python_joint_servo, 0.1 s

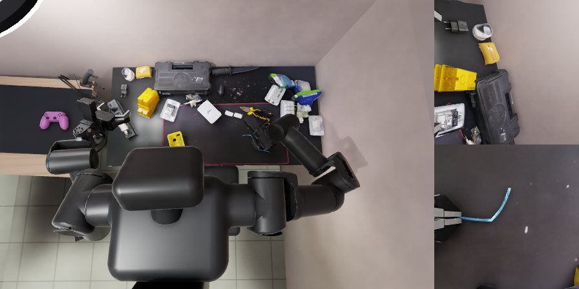R joints -1 -61 26 -118 -79 78 -28, 227 -319 16, 1 0 -100, 53 -84 1, 3. L joints 26 21 30 -152 18 67 -28, 361 320 232, 79 -23 -57, -30 -95 -2, 107. Camera 80 -104 984, 15 0 -99, -1 -100 0
right.servo_j([-0.017, -1.073, 0.458, -2.063, -1.373, 1.370, -0.486])
right.gripper.move(0.003)
left.servo_j([0.459, 0.365, 0.530, -2.646, 0.312, 1.176, -0.485])
left.gripper.move(0.107)

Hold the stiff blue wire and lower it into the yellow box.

right.servo_j([-0.014, -1.086, 0.434, -2.077, -1.441, 1.391, -0.530])
right.gripper.move(0.000)
left.servo_j([0.495, 0.363, 0.520, -2.632, 0.322, 1.097, -0.509])
left.gripper.move(0.093)
